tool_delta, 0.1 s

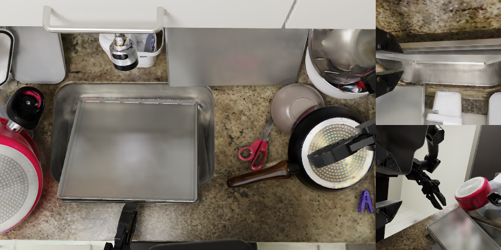R 278 1013 144, -90 18 -40, 9 97 23, 43. L -140 1176 41, 16 53 83, 2 -84 54, 28. Camera 1266, 0 98 22, 100 0 0

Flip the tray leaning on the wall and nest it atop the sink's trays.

R500500500500500500501 L501501500500500501501
